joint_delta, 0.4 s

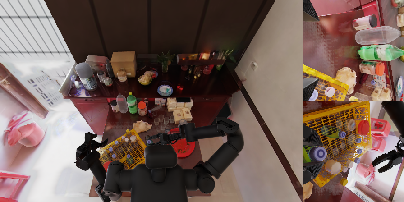R joints 54 -133 -36 -136 -60 -2 3, 303 45 313, 8 81 -58, 95 12 29, 32. L joints 3 9 47 -129 -31 46 -91, 375 446 253, 75 -31 -59, -39 -92 -1, 103. Camera -125 36 1368, 62 0 -78, 0 -100 0

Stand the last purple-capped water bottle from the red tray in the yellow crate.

R650340380560283495374485
